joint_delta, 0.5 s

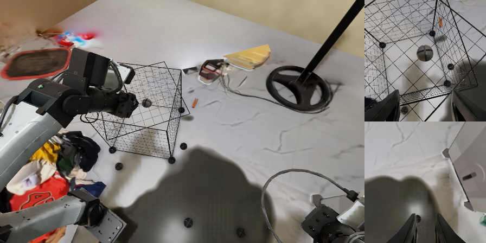R joints -12 72 66 -50 0 0, 317 -297 415, 55 -12 -83, -21 -98 0, 22. L joints 11 68 68 -51 0 0, 312 291 447, 62 12 -78, 18 -98 0, 54. Camera 113 -39 897, 44 29 -85, 55 -84 0

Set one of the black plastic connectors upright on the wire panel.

R500500500500500500501 L502501521498504499501
